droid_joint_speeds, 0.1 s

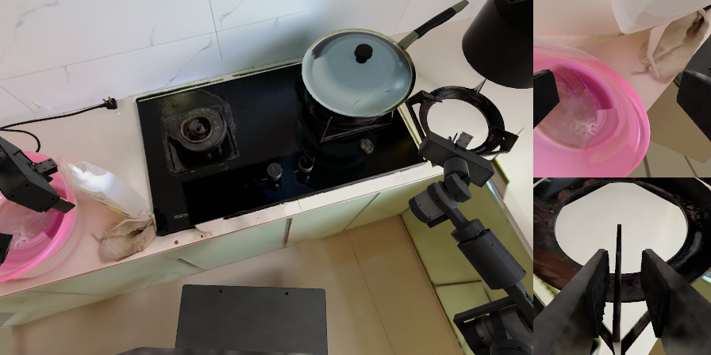R joints 130 -62 44 79 -2 -72 -109, 578 -558 64, 66 -42 -62, -53 -85 0, 21. L joints -137 -65 119 -114 -61 135 -14, 370 413 185, -2 -1 -100, -67 -74 3, 86. Camera 159 -76 832, 37 3 -93, 3 -100 -2

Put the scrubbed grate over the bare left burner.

[-0.01, 0.00, -0.01, 0.01, -0.02, 0.01, 0.02, 1.00, 0.00, 0.00, 0.00, 0.00, 0.00, 0.00, 0.00, 0.00]
